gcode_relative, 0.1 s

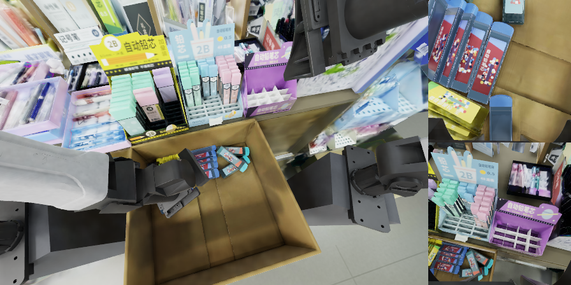R 172 -213 342, 66 20 -73, 31 -95 2, 55. L 50 76 28, 15 -32 -94, -90 -44 0, 48. Camera -42 -28 519, 48 -7 -88, -14 -99 0

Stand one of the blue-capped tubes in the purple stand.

T1 G91 G1 X0.0 Y0.0 Z0.0 A0.0 B0.0 C0.0 S56.6
T2 G91 G1 X-0.3 Y0.4 Z-0.5
